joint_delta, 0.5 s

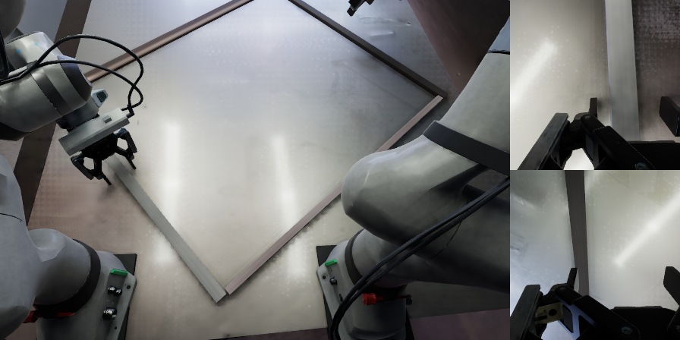R joints -31 39 23 -88 1 137 -54, 746 -410 144, 24 20 -95, -63 78 1, 88. L joints -66 11 65 -160 -38 138 -4, 264 270 16, -33 -25 -91, -62 78 1, 66. Camera -124 -38 706, 49 -4 -87, -5 -100 2

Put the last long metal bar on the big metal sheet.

R500500500500500500500501 L563214549472928474166501
